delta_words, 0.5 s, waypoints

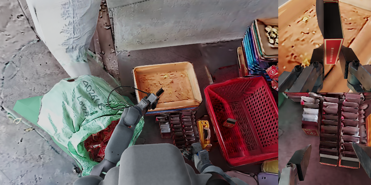R 263 1280 257, -18 76 63, 97 2 25, 65. L 94 1252 559, 53 56 63, 72 9 -69, 19. Camera 1517, -2 90 43, 100 2 0

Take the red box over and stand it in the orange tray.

R right 61 down 93 near 41 tipnear 7 cw 11 tipright 2 close 1 L left 7 down 59 away 96 tipnear 5 ccw 9 tipright 4 close 3
